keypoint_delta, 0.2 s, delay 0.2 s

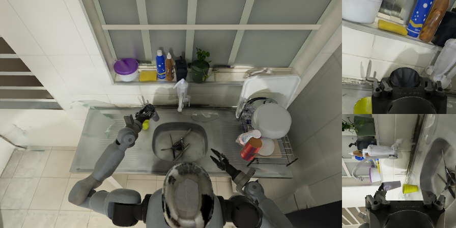R 215 1089 433, -63 13 76, 9 99 -10, 85. L -159 1031 714, 31 38 87, 92 -34 -18, 70. Camera 1287, -2 84 54, 100 2 0

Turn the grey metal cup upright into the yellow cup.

R537500469486504493493512487 L464492516462546500491486499
